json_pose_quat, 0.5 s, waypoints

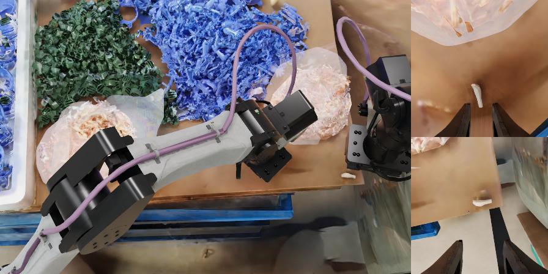R 237 -275 94, -1 0 -100, -18 -98 0, 33. L 273 -105 22, 16 -17 -97, -73 -68 0, 18. Camera -3 1 854, 36 0 -93, 1 -100 0
{"right": {"position": [0.237, -0.275, 0.094], "rotation": [0.001, 0.996, -0.089, -0.005], "gripper": 0.033}, "left": {"position": [0.273, -0.105, 0.022], "rotation": [0.049, 0.911, -0.395, 0.108], "gripper": 0.018}}

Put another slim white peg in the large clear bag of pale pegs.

{"right": {"gripper": 0.032}, "left": {"position": [0.279, -0.110, 0.012], "rotation": [0.054, 0.907, -0.400, 0.123], "gripper": 0.017}}
